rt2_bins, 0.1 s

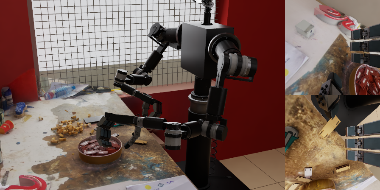R 271 -76 40, 42 9 -90, 1 -100 -9, 48, tips -112 -61 134, -112 -116 134, -89 -137 135, -65 -154 128. L 580 375 150, 25 32 -92, 96 -21 18, 58, tips -112 60 135, -120 128 137, -94 145 136, -70 163 128. Camera 938 1678 887, -32 -88 -34, -94 34 0

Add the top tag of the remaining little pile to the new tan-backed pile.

0 128 128 128 128 128 128 148 128 128 128 128 128 128 128 128 128 128 128 128 128 128 128 128 128 128 127 128 128 128 128 128 128 128 128 128 128 128 128
